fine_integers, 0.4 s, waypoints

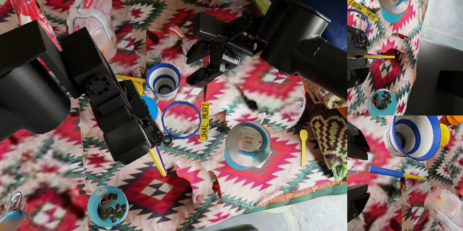R 553 -131 108, 18 56 -81, 97 -25 5, 43. L 327 21 266, -27 -20 -94, -26 96 -13, 5. Camera 158 6 865, 34 -8 -94, -23 -97 0
55320,-13139,10826,-21212,-16757,-7312,4289,32713,2146,26556,3387,-28132,2411,508

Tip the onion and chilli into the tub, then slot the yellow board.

54962,-12896,8599,-21535,-15946,-7532,4196,33539,1259,26401,2625,-28533,1300,0
